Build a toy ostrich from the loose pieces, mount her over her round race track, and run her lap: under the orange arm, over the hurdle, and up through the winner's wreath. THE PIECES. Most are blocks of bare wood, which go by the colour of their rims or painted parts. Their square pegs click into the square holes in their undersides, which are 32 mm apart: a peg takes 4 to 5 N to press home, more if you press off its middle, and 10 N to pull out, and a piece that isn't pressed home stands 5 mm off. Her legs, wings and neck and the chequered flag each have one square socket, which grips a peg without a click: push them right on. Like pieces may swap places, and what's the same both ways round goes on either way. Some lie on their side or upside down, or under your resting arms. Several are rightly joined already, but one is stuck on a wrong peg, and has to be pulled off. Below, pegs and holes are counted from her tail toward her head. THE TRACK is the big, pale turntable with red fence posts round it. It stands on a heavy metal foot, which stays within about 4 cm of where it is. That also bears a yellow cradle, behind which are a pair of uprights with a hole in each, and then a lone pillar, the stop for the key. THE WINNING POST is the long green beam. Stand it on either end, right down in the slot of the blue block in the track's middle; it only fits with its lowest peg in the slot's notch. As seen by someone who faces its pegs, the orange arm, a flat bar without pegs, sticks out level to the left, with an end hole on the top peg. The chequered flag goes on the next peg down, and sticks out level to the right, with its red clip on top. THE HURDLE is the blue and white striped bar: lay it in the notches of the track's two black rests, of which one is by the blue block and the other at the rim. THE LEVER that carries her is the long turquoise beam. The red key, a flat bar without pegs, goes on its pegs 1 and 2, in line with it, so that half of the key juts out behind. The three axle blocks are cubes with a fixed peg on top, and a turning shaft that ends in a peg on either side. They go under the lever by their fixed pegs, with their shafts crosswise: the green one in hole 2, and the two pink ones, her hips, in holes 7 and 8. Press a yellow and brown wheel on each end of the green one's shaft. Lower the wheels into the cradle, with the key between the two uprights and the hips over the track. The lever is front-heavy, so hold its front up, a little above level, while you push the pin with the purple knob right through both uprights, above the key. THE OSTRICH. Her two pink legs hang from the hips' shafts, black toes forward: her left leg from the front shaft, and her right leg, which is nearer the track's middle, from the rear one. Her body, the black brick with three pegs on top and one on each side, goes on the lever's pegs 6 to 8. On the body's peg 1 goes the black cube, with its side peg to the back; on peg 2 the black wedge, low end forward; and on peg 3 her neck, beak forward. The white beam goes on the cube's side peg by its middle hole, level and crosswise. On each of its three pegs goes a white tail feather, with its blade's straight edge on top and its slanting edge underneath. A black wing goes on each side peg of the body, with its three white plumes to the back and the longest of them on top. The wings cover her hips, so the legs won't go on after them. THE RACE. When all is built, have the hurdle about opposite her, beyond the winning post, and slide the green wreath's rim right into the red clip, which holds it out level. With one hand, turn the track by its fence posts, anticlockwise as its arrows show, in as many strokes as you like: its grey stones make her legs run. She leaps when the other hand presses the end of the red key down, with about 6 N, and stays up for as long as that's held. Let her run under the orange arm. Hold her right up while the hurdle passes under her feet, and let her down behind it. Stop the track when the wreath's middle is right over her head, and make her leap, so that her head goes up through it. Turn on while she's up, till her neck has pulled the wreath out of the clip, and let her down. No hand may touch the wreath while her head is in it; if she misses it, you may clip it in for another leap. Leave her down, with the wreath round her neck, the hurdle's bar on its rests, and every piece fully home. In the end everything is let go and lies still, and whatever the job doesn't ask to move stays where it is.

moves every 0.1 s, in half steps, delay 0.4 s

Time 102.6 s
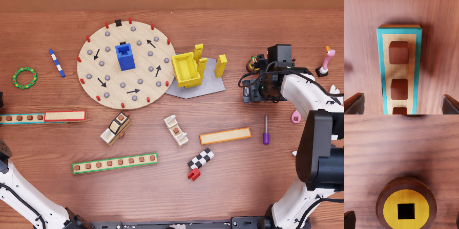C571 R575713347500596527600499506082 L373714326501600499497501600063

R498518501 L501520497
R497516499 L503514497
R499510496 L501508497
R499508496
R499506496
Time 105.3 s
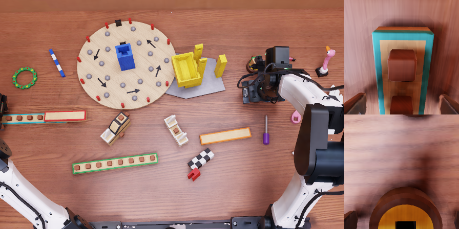C571 R575717348499597526600499507074 L374718326501600499497501600055

R500498500500500500488 L500500500500500500488
R500498500500500500488 L500500500500500500488
R498498501500500500488 L500500500500500500488
R500498500500500500488 L500500500500500500488
R500498500500500500494 L500500500500500500494
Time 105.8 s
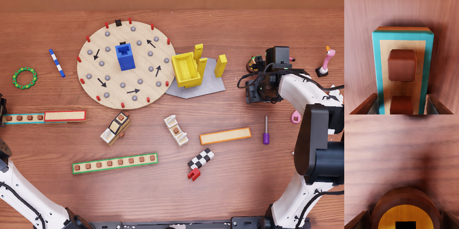C571 R575717348499597526600499507053 L374718326501600499497501600033

R500498500500500500494 L500500500500500500494
R500498500500500500494 L500498500500500500494
R498498501500500500504 L500500500500500500504
hold
hold
